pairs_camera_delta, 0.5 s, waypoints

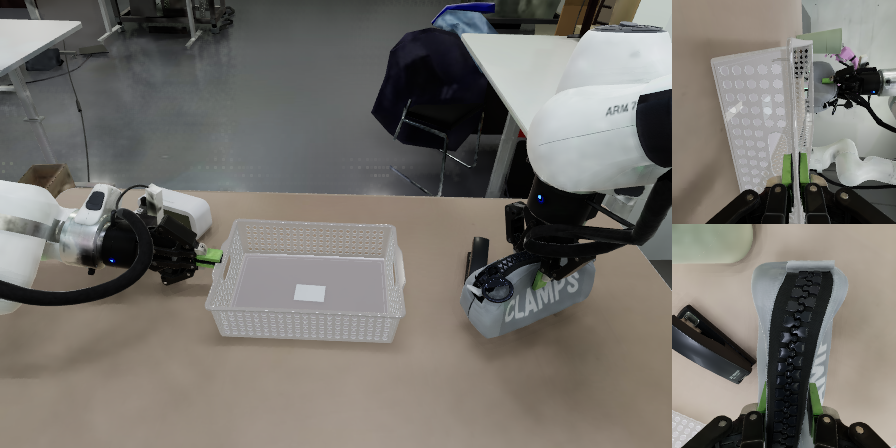R 288 74 666, -2 79 61, 44 56 -70, 29. L -194 56 722, 98 16 8, 17 -77 -61, 5. Camera 570, 2 -79 -62

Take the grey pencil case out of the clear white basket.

R: position x=+0 y=+35 z=+29 rotation rx=+0.2 ry=-0.4 rz=+0.2 grip=+36 | L: position x=+0 y=+0 z=+0 rotation rx=-0.1 ry=+0.0 rz=+0.1 grip=-5
